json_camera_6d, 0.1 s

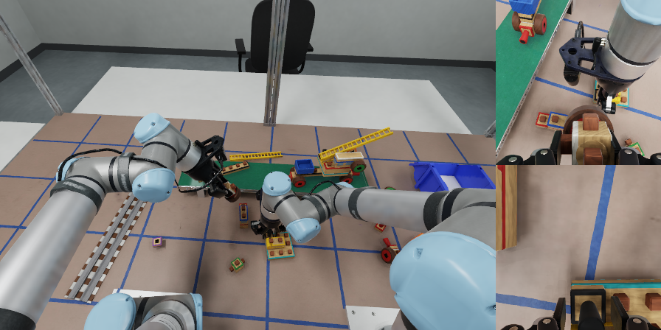R 78 253 931, 0 67 75, 99 -8 7, 43. L -64 71 781, 51 51 69, 24 69 -69, 43. Camera 897, 1 -67 -74
{"right": {"position": [0.078, 0.253, 0.931], "rotation": [-0.109, -0.742, 0.661, 0.994, -0.082, 0.072], "gripper": 0.043}, "left": {"position": [-0.064, 0.071, 0.781], "rotation": [0.827, -0.515, -0.224, 0.241, 0.686, -0.687], "gripper": 0.043}}

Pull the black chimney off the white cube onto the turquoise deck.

{"right": {"position": [0.078, 0.250, 0.928], "rotation": [-0.109, -0.742, 0.661, 0.994, -0.082, 0.072], "gripper": 0.047}, "left": {"position": [-0.064, 0.071, 0.781], "rotation": [0.827, -0.516, -0.223, 0.242, 0.685, -0.687], "gripper": 0.003}}
